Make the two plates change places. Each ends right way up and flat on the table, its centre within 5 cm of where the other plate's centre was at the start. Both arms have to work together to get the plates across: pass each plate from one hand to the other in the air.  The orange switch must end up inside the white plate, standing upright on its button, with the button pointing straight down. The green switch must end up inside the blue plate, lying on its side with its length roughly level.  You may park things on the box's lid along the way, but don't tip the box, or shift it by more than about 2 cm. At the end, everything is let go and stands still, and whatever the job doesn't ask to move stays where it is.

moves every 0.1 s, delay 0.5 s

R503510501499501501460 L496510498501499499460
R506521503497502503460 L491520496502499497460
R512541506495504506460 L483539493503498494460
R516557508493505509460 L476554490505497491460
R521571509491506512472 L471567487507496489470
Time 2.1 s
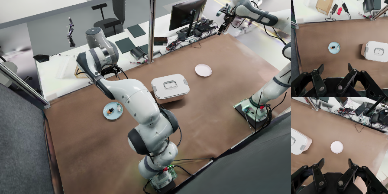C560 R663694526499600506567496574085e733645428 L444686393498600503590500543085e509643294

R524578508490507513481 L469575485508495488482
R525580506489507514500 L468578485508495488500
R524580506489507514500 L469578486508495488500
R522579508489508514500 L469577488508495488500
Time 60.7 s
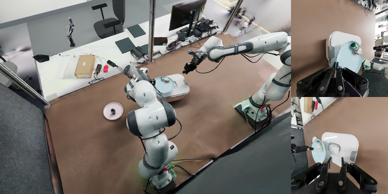C560 R586743454450583477576555534036e719648422 L524755426555582517577442528002e509648309

R495500505502502501500 L495496505502495502497
R495500505 L494495505503497502497
R496500504 L495495505503497502497
R496500504 L495496504503498502497
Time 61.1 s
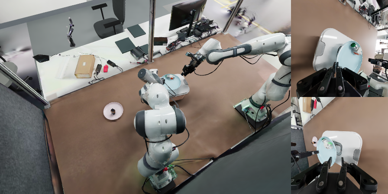C560 R583744451450584477577555532036e717648422 L539756428547583529569445547002e517645305

R496500504 L495496504503498502497
R496500504 L495496504503498503497
R496500504 L495495504503498503497
R496501503 L495495504503498503497
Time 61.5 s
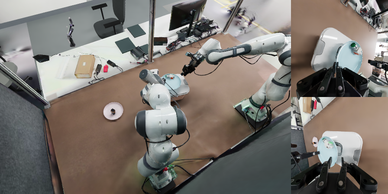C560 R582744451450583477577555532036e717648422 L540756428547583530567445550003e517645304

R497501502 L495495504503498502497
R498501500 L495495504503498502497
R498501500 L495495504503498502497
L495495504503499503497
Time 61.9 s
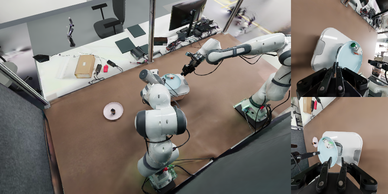C560 R582744451449583478577555532036e717648422 L540756428547583530566445550003e517645304

L495495504503499503497
L496496503502499502497
L497497502
L497497502
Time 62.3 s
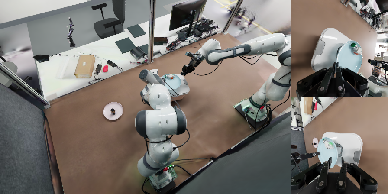C560 R582744452449583479577555532036e717649422 L540756429547583530566445550003e517645304

L497497502
L497497502
L497497502
L498498501
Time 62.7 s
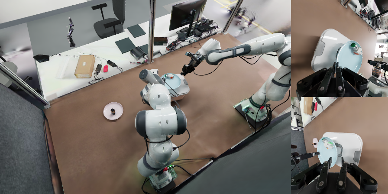C560 R582744452449583479577555532036e717649422 L539755429546583531566445550003e517645304

hold
hold
hold
hold
